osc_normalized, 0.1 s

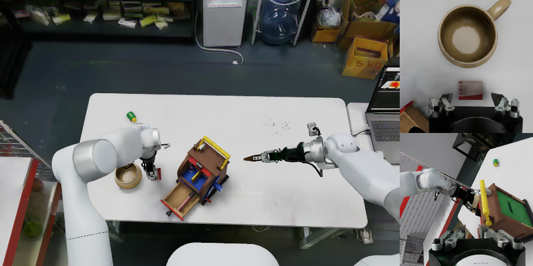R 500 -141 284, 3 92 -40, 44 -37 -82, 24. L 542 216 48, 0 0 -100, 99 14 0, 74. Camera 48 -13 1338, 46 3 -89, 3 -100 -2

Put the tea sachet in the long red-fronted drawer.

[0.000, 0.000, 0.000, 0.000, 0.000, 0.000, 0.44, 0.001, 0.003, -0.030, 0.005, -0.001, -0.007, -0.66]
